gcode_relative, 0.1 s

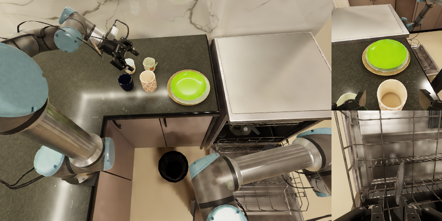R 537 -763 402, 22 20 -95, -27 95 14, 29. L 502 205 1045, 11 -69 -72, -99 -16 0, 87. Camera 33 -155 1662, 40 21 -89, 33 -94 -7

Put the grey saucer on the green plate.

T1 G91 G1 X-0.7 Y0.5 Z-1.7 A0.8 B-0.1 C0.1 S42.2
T2 G91 G1 X0.0 Y0.0 Z0.0 A0.0 B0.0 C0.0 S87.6
